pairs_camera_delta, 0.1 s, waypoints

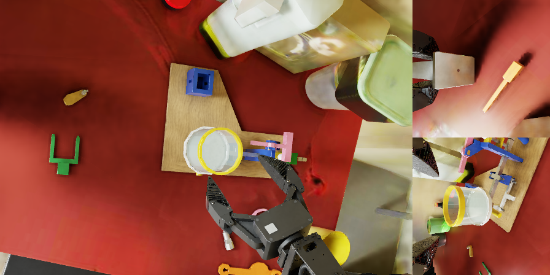R 43 43 741, -48 -66 57, -88 34 -34, 92. L -501 -120 706, -51 -32 80, -82 47 -33, 30. Camera 868, 37 -1 -93

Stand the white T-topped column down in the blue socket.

R: position x=+0 y=+0 z=+0 rotation rx=+0.3 ry=-0.1 rz=+0.1 grip=+1 | L: position x=+1 y=+0 z=-5 rotation rx=+0.1 ry=+0.0 rz=-0.4 grip=-30
